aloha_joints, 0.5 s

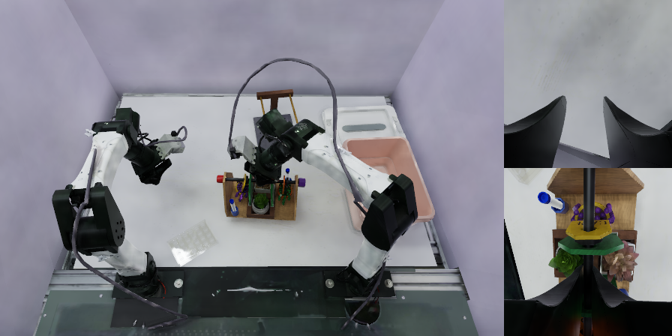R joints 41 99 91 -59 -25 -37, 254 -17 171, 0 55 -83, 99 -10 -7, 10. L joints 4 92 75 -65 20 65, 302 305 122, 17 -32 -93, -87 -49 1, 45. Camera -174 6 948, 52 0 -86, 0 -100 0
[0.076, 1.601, 1.308, -1.132, 0.342, 1.128, 0.48, 0.710, 1.735, 1.586, -1.024, -0.436, -0.653, 0.10]

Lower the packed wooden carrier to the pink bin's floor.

[0.076, 1.601, 1.308, -1.132, 0.342, 1.128, 0.49, 0.589, 1.668, 2.048, -1.448, -0.382, -0.540, 0.00]
